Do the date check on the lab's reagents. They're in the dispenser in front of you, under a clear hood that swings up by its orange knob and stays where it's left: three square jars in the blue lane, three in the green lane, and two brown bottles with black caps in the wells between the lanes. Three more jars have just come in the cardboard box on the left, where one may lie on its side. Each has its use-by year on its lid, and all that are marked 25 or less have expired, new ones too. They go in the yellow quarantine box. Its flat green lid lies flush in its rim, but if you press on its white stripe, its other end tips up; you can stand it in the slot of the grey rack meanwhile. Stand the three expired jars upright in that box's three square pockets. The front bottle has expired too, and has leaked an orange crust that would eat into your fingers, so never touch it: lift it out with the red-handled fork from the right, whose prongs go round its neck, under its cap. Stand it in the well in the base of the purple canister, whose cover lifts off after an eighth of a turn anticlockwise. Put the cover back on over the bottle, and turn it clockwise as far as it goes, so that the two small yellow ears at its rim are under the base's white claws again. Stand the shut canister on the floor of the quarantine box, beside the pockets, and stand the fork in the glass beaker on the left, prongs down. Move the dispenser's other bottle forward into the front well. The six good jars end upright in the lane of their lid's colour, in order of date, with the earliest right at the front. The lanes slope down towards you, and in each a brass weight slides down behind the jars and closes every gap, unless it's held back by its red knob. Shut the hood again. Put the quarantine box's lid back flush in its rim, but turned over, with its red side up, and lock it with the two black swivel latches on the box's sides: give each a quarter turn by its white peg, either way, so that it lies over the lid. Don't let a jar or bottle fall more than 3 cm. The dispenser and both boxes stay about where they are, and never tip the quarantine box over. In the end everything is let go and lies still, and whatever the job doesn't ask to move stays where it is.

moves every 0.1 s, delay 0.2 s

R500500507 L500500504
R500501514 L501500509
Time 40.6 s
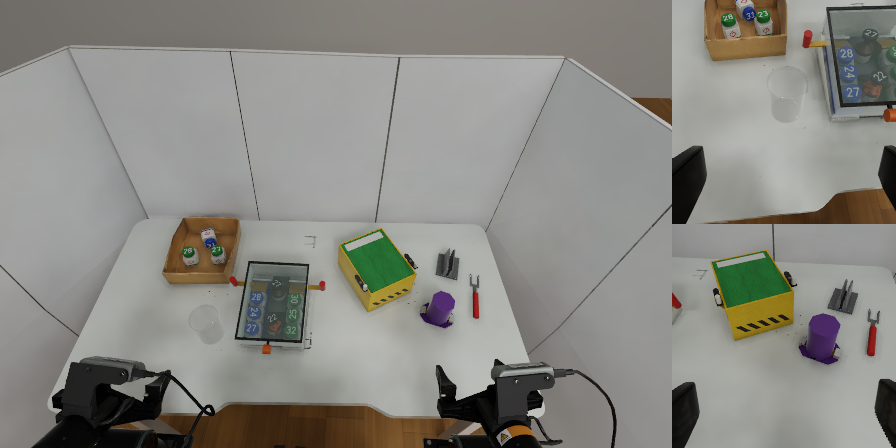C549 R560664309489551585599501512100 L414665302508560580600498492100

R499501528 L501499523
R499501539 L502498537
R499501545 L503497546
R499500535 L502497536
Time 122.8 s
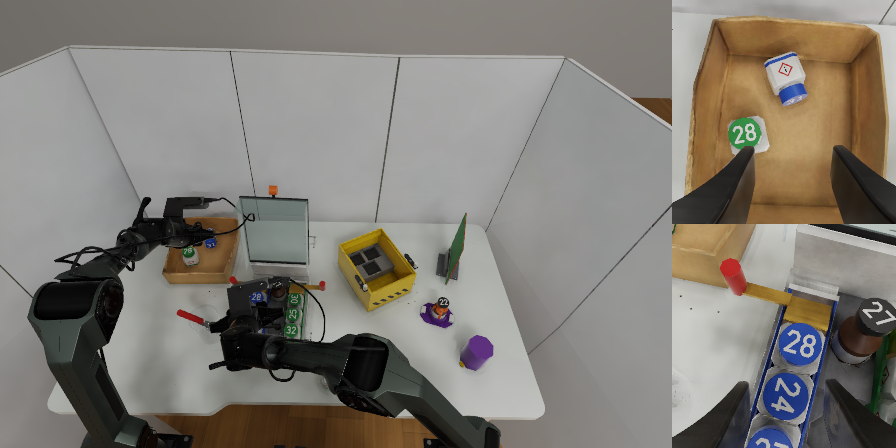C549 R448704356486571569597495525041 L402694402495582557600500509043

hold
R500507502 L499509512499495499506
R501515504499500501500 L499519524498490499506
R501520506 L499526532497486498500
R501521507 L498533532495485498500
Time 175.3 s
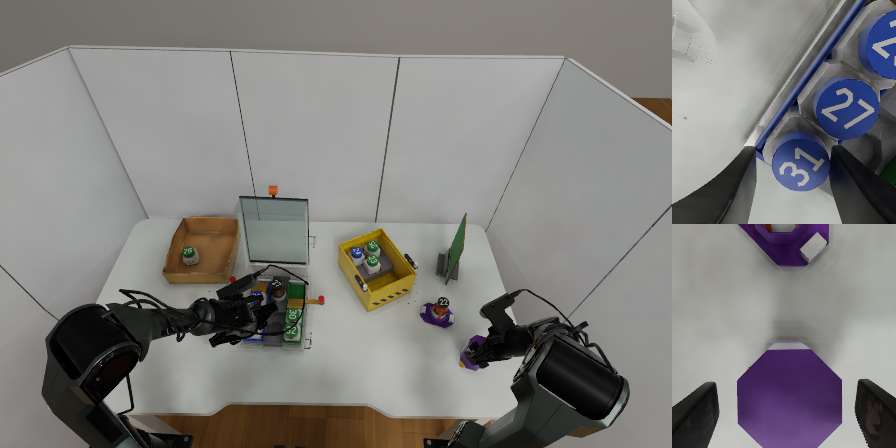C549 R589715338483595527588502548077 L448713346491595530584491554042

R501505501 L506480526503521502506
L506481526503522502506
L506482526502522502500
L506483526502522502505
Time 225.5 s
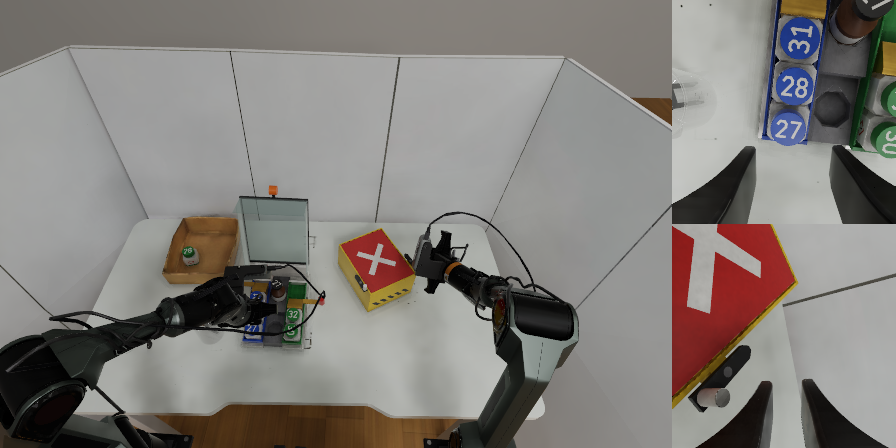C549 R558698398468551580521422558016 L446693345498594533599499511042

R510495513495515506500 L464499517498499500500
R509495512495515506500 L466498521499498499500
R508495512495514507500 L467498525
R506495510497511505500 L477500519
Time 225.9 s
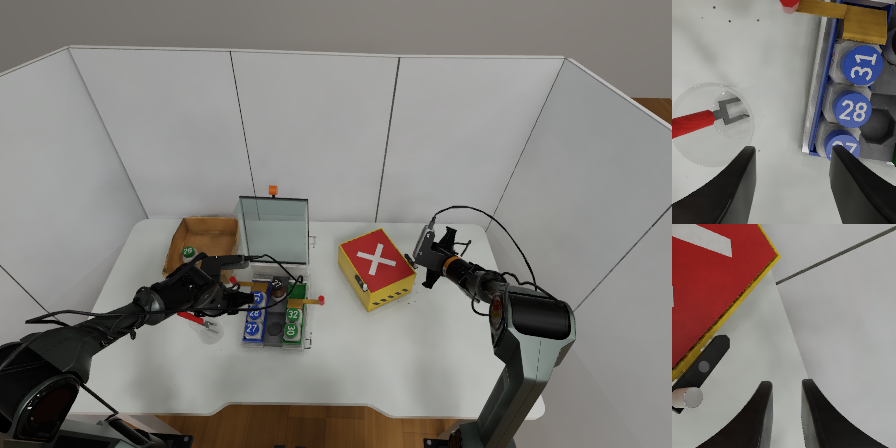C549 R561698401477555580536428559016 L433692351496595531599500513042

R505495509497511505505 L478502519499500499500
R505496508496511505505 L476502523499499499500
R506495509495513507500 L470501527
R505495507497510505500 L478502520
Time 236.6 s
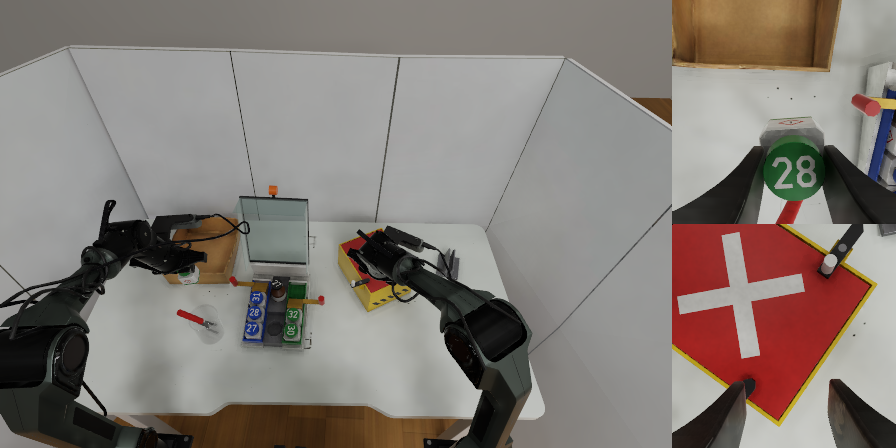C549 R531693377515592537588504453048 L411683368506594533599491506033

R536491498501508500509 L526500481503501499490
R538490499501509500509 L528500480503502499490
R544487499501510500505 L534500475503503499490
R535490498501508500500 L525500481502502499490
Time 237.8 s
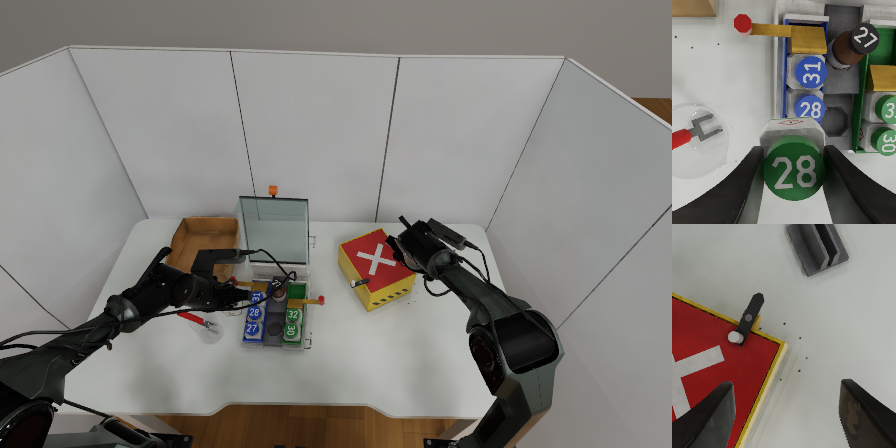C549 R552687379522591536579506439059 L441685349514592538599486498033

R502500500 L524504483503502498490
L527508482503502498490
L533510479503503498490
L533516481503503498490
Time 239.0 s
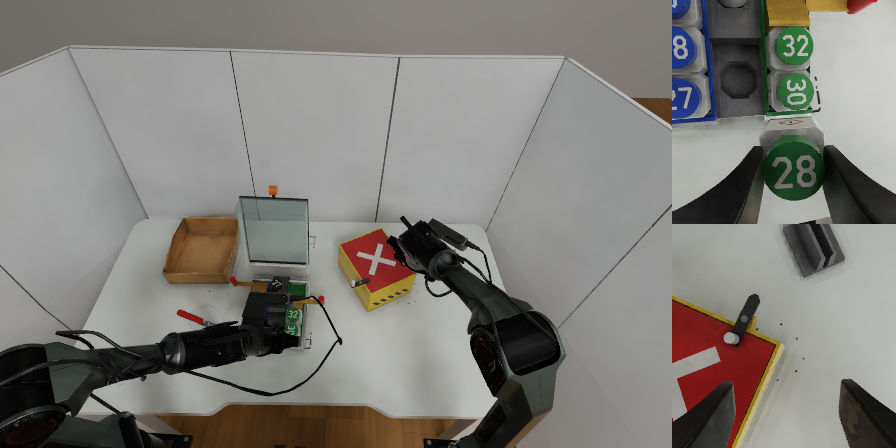C549 R553687379522591536579505438059 L469699333522588543598481489033

L506508496
L501504497
L499508499
L499513501
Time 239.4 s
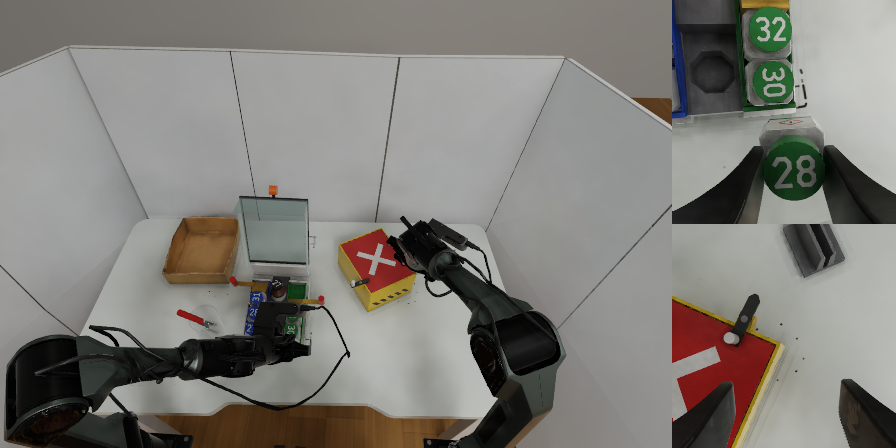C549 R553687379522591536579505438059 L473702332523587544597480488033

L499515502
L498514502
L497512502
L497512502
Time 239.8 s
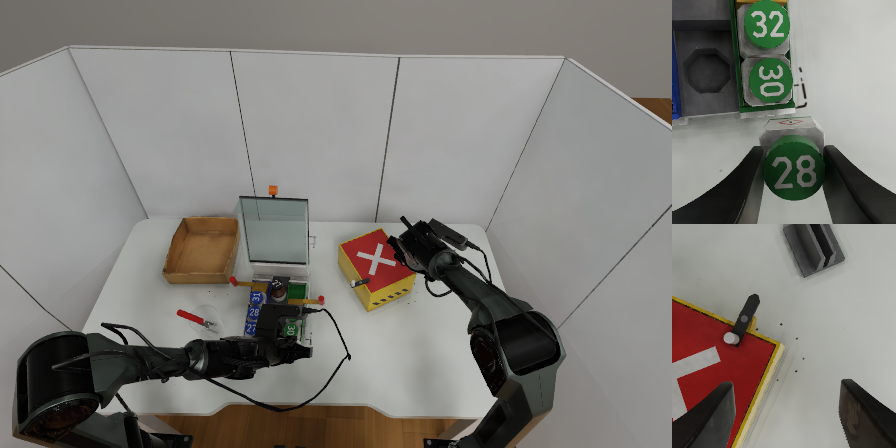C549 R553687379522591536579505438059 L474706332524587544597480487033

L497512502
L497512502
L496509502
L496506501
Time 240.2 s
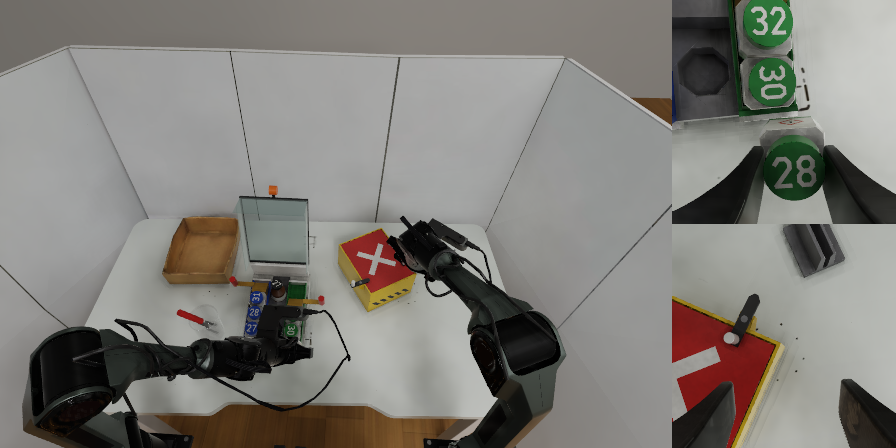C549 R553687379522591536579505438059 L474708333524587544597480487033

L496503500
L496503499
L496503499
L496502499
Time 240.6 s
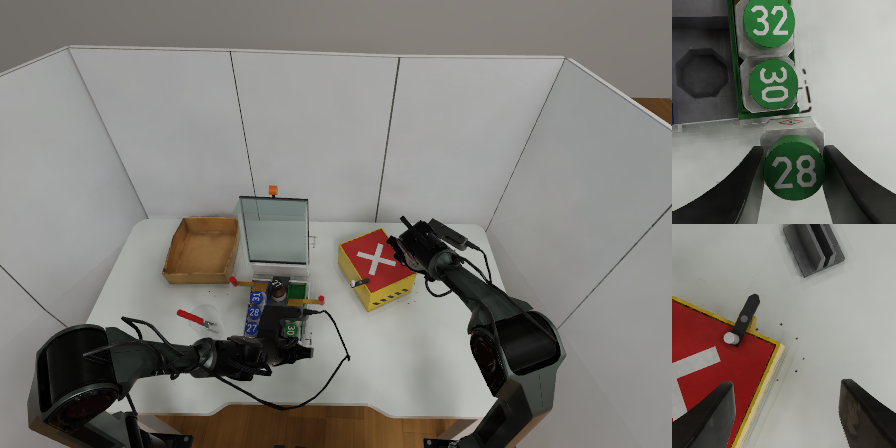C549 R553687379522591536579505438059 L474709334524587544597480487033

L497502500
hold
hold
hold
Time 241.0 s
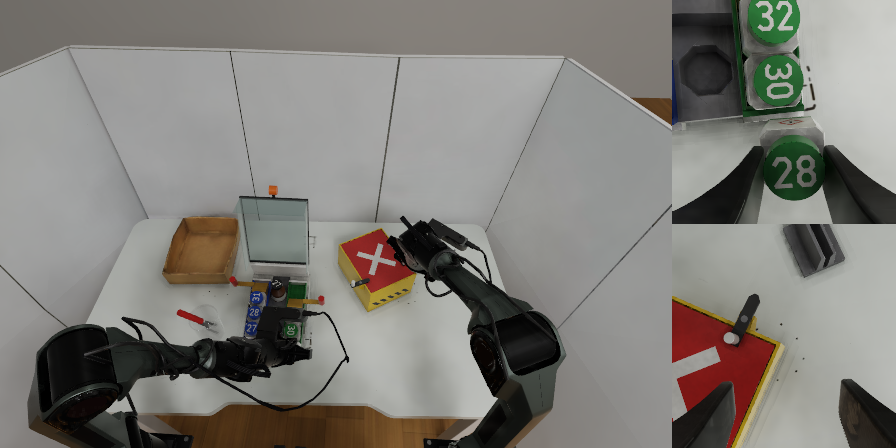C549 R553687379522591536579505438059 L473710333523587544597481486033

hold
L500498506500499500490
L500497511499498499490
L502493525
L505489534
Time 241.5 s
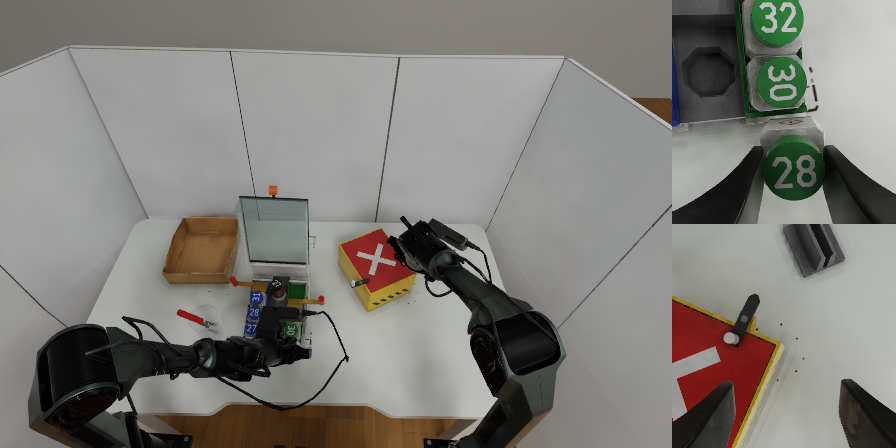C549 R553687379522591536579505438059 L472710334522587544597482487033

L507490528
L506490524
L506491520
L506492516
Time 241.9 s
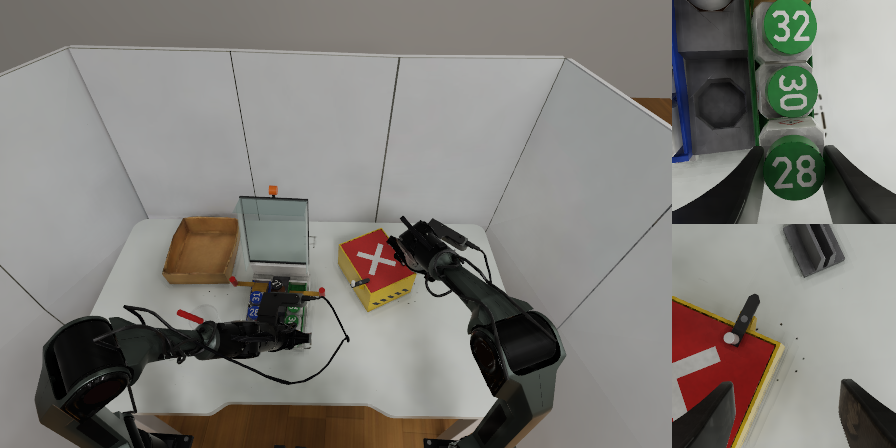C549 R553687379522591536579505438059 L472709342521588542598482489033

L506492511
L506493507
L506493505
L503498506502500498490
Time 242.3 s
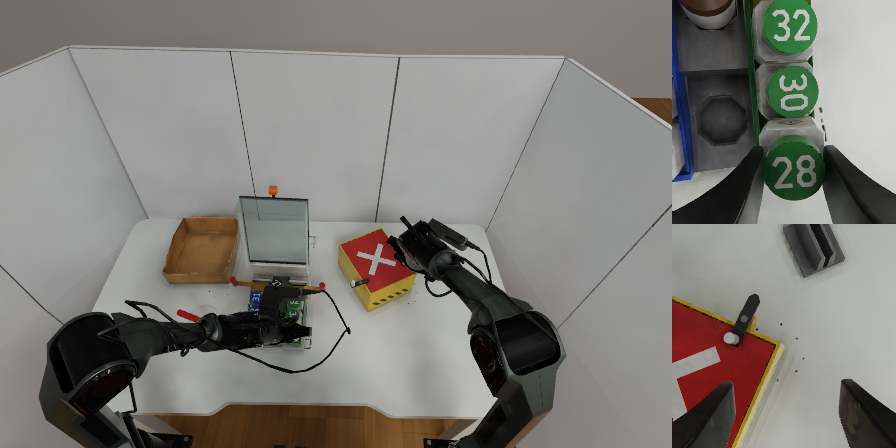C549 R553686379522591536579505438059 L472709345521588542598482488033

L500503508502499499490
L498508507
L497510506501500500490
L497508503
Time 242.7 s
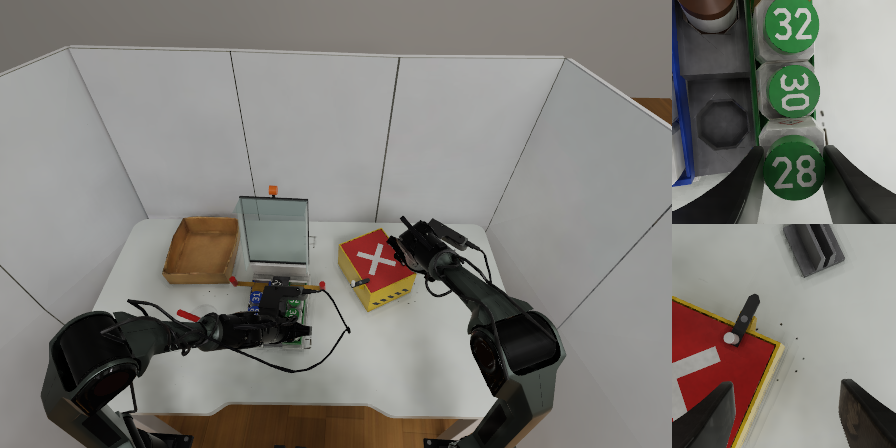C549 R553686379522591536579505438059 L472710346521588543598482489033

L501507501501499505490
L503506500501498508490
L504506500501497511490
L503504500501497510490
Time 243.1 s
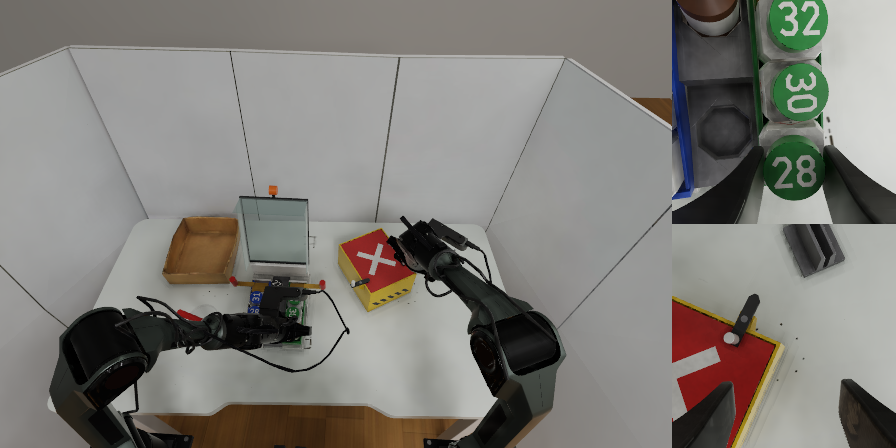C549 R553686379522591536579505438059 L472713347519588543598485489033

L503504500501497510490
L504504500501496509490
L503503500500497508490
L502501500500497505490
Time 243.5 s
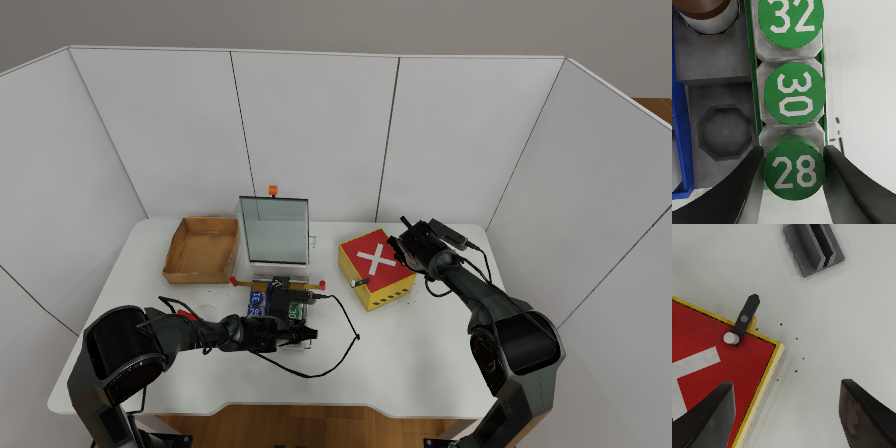C549 R553686379522591536579505438059 L473715347509589544599495490033

hold
hold
hold
hold
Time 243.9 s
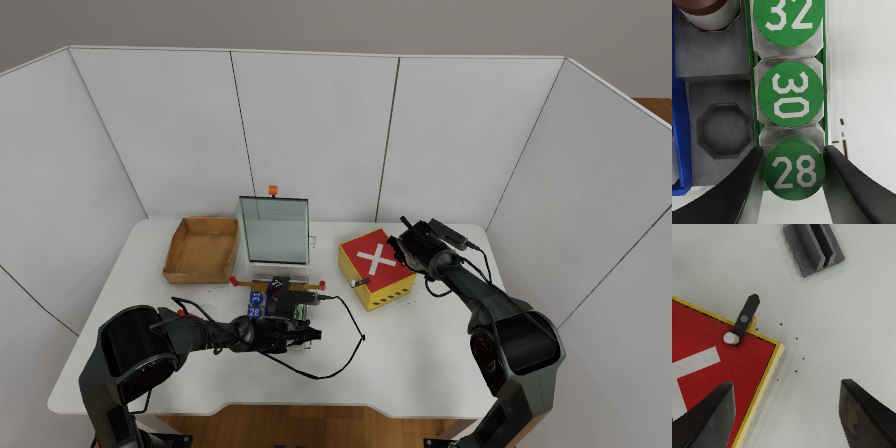C549 R553686379522591536579505438059 L474715347504590544600500492033

hold
hold
hold
hold
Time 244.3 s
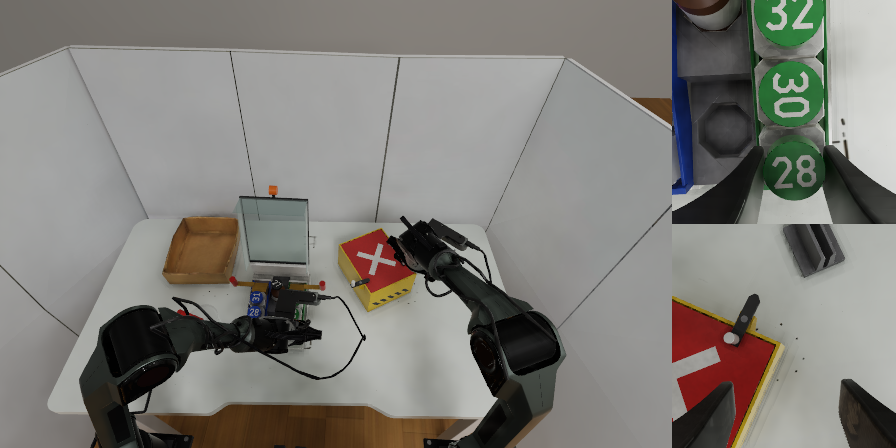C549 R553686379522591536579505438059 L474715347503590544600501493033

hold
L500500500500501500514
L501499500500501500510
L501500500500500500508
hold
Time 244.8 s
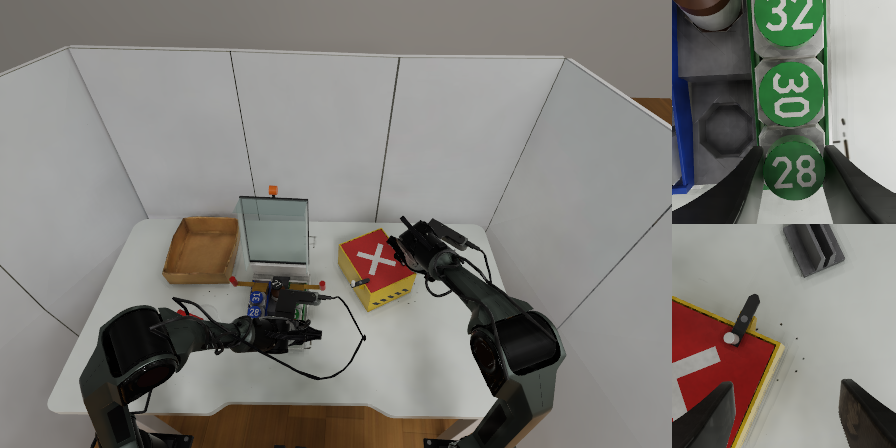C549 R553686379522591536579505438059 L474715347503590545600501492042

L499501499
L499501498
L499489496
L499477493
L496472507500504499500
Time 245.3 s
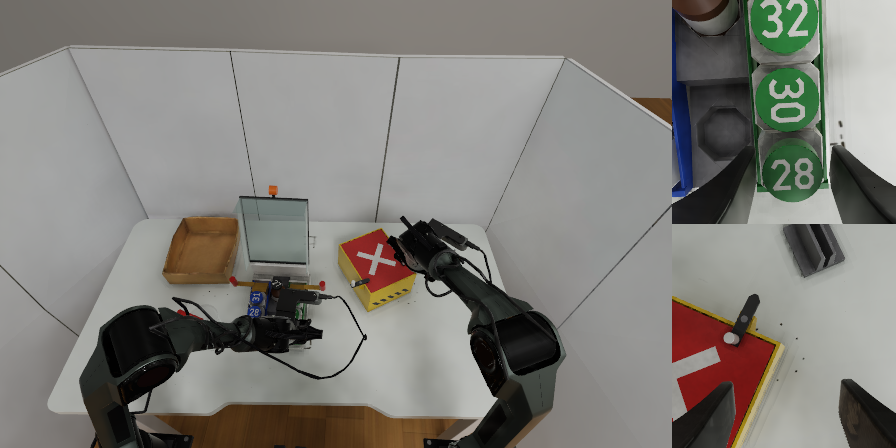C549 R553686379522591536579505438059 L474715347502589545600501492042

L494472523501507498500
L491475535501509499500
L492482529501507499500
L494482529501508498507
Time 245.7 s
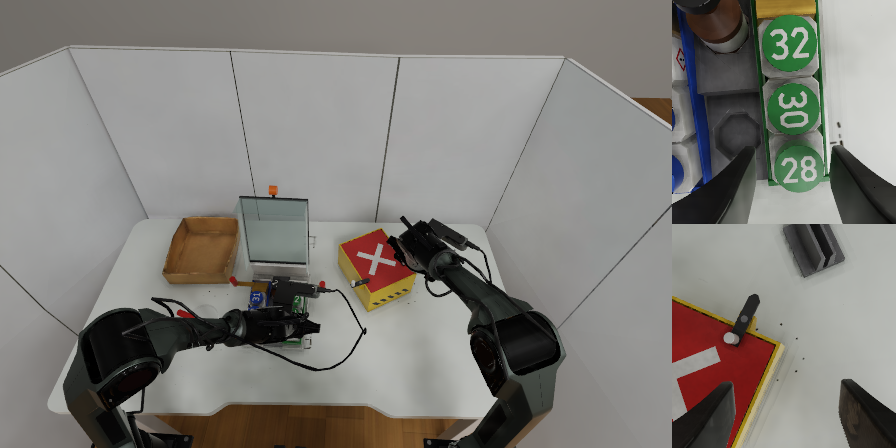C549 R553686379522591536579505438059 L471707351504590544599502487042

L494481532502508497507
L494478536502509497500
L496481531502507497500
L496484526502507497500
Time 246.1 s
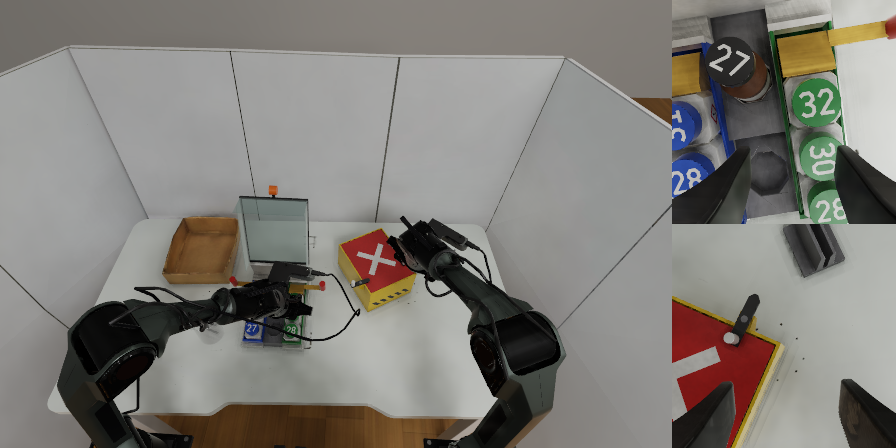C549 R553686379522591536579505438059 L468703359506590542598502481048

L494489523502506498500
L493492521502505499500
L494494519502504499500
L495496516501503499500
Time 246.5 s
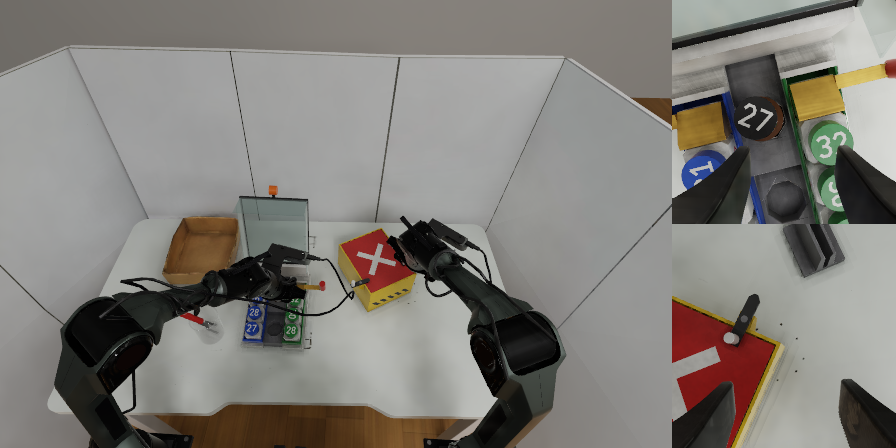C549 R553686379522591536579505438059 L466699367511590542596500473048

L496498513501503499500
L496498512
L497498511501502499500
L497498511
